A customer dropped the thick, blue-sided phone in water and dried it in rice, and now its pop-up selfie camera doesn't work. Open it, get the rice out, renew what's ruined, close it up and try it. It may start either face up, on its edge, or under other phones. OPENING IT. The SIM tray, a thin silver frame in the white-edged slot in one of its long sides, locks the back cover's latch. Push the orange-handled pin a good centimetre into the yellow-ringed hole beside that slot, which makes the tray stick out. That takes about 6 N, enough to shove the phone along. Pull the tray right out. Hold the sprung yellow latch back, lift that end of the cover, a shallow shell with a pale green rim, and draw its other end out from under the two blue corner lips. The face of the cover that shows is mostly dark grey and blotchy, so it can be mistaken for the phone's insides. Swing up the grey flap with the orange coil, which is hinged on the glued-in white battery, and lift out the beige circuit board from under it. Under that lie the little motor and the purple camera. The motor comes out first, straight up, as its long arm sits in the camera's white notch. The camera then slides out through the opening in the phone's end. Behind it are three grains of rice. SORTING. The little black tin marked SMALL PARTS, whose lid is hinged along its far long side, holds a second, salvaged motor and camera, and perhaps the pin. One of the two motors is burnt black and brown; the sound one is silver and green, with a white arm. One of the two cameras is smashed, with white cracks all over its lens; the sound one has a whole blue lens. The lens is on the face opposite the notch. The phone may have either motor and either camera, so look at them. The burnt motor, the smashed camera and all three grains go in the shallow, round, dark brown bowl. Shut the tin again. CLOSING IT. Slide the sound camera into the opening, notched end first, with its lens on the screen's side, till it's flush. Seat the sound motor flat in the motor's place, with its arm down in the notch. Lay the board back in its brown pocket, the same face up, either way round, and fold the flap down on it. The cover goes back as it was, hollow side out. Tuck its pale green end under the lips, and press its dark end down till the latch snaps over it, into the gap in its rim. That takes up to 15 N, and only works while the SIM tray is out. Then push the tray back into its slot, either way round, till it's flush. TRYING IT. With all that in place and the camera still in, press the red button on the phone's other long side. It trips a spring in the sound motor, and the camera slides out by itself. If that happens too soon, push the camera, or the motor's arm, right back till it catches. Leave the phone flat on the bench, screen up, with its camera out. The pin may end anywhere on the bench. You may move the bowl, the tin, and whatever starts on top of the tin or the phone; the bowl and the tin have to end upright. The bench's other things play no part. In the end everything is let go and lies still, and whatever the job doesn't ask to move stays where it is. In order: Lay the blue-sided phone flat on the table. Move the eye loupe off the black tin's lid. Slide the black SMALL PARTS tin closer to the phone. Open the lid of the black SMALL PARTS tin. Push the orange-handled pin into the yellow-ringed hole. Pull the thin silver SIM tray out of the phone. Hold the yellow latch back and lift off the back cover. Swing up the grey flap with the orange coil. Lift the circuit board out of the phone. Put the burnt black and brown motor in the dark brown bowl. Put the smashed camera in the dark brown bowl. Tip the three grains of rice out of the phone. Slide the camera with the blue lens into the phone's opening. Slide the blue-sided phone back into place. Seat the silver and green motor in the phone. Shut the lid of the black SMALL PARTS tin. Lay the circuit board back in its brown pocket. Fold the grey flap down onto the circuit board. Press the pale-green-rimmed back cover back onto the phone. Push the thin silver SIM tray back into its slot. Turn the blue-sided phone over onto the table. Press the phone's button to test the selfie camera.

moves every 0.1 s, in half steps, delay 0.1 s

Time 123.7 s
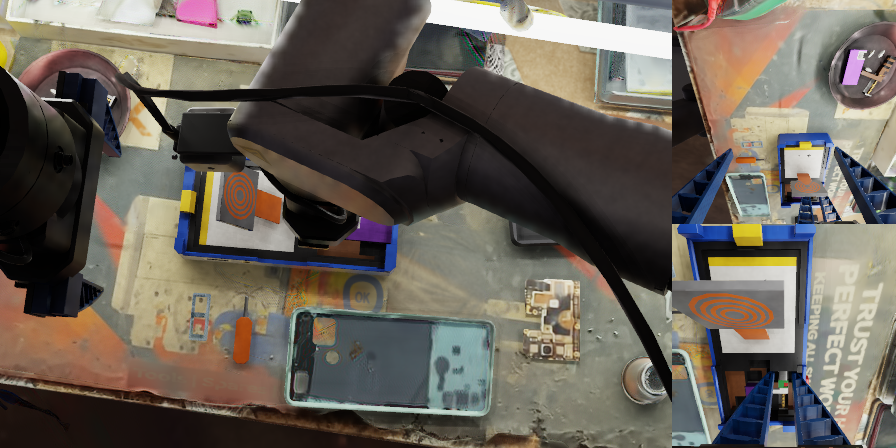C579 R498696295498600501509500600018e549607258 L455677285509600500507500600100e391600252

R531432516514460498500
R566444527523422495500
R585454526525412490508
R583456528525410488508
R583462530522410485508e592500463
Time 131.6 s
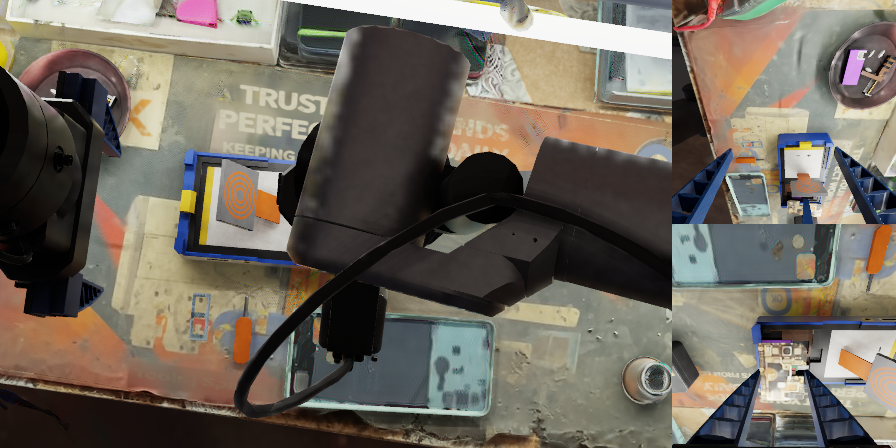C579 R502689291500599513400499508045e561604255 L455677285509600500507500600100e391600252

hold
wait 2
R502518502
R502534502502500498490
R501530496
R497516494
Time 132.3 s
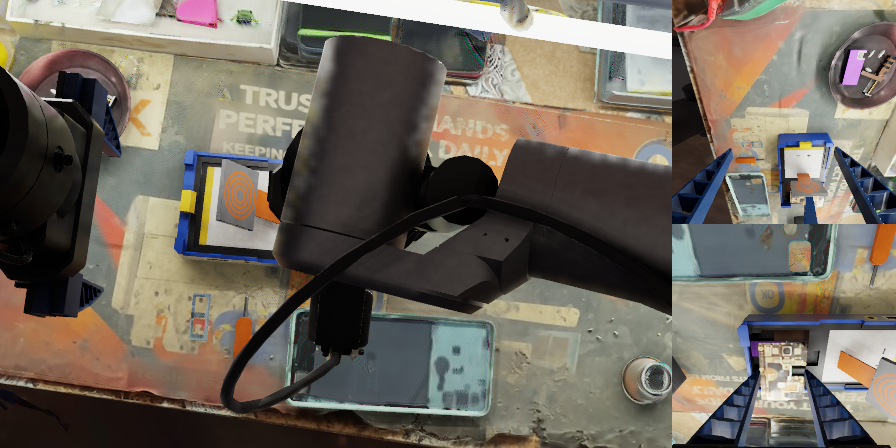C579 R501692293501599514400500509045e559605256 L455677285509600500507500600100e391600252

R493506495
R493504493
R495502491
R496502486
R497502490
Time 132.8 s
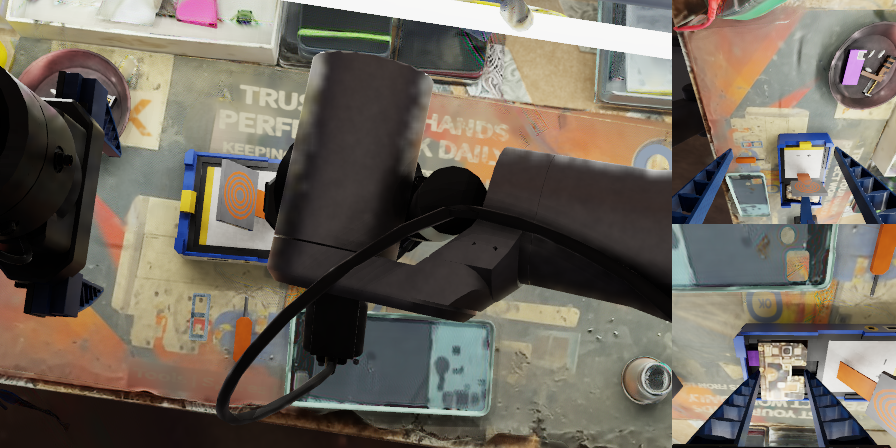C579 R501694291501599514400500509045e558606256 L455677285509600500507500600100e391600252

hold
R500500500500500502514e497490496
R500500500500500502509e497488496
R500498500500500500505
hold
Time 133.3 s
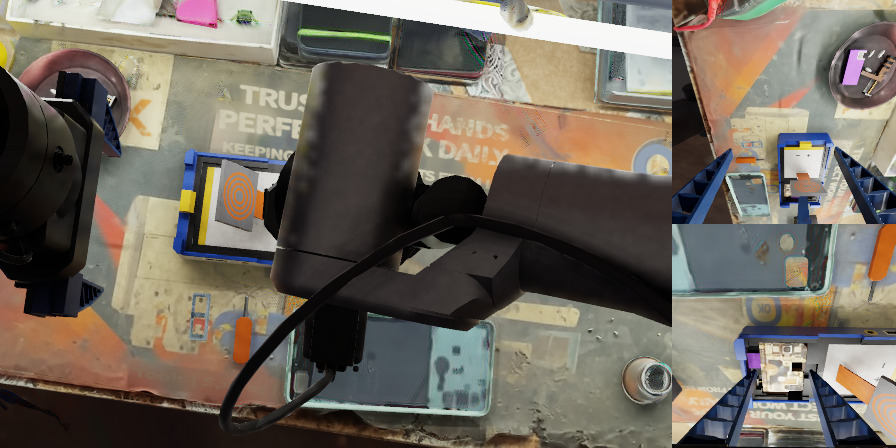C579 R500694290501599514400499508054e558605256 L455677285509600500507500600100e391600252

hold
hold
hold
hold
hold
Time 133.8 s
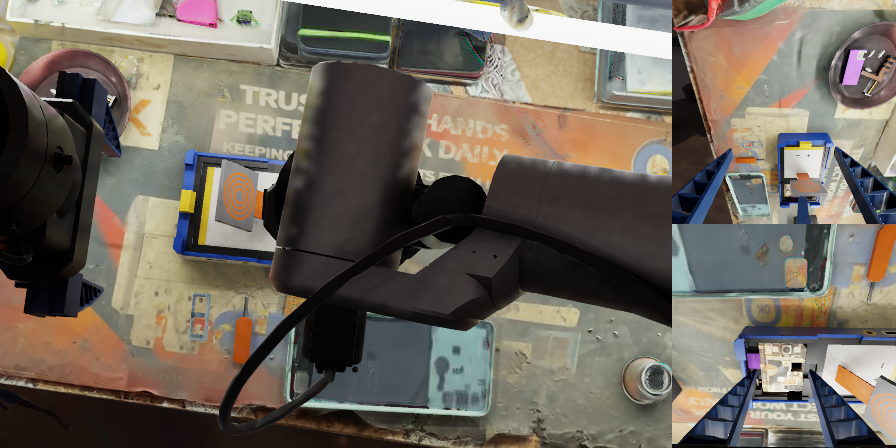C579 R500694290500599514400499508053e558604255 L455677285509600500507500600100e391600252

hold
R500476500 L507502503493458491491
R500452500 L515504506487416482491
R508448475498456500519 L517508508481404479485
R518460445496410499519 L517510506477406479490
R526480428494396501525 L517510508473406480485
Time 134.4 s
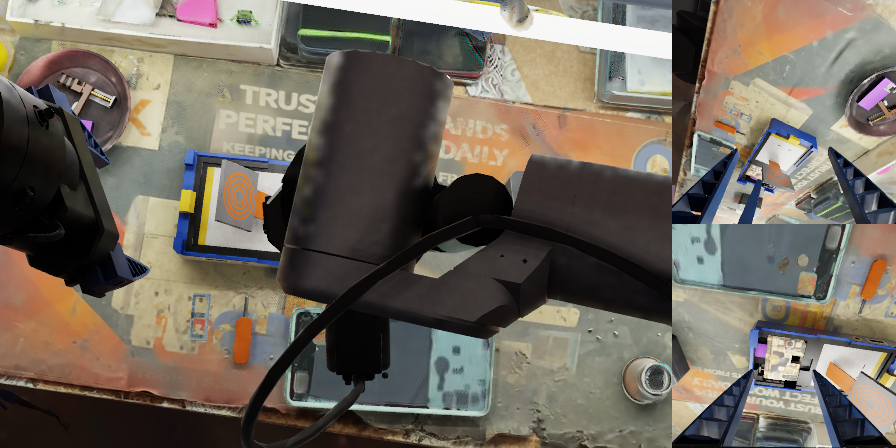C579 R501686286498599512401500484065e562601253 L458677286522598498452512587086e388601250

R524492426494396503515e573520475 L517508506469406480489e481524493
R523506424499398504516 L515508506465408481484e481528495
R523516424501398506509 L517506508463410479489
R525530424503398508508 L517506508457410480485
R526540426503398510500 L517508508453412483489
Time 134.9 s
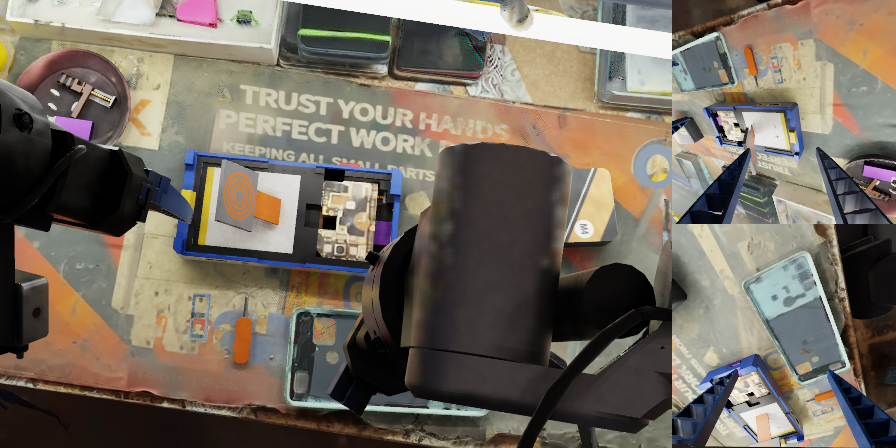C579 R507687267488599504459499409093e578605247 L464679287542591496410542513062e384605248

R516526453501444506500 L517510508449414483484
R506508485498490502500 L517510508447416481489e490524499
L516510510443420482485e490530501
L515506508441422482490
L517506508437424483485
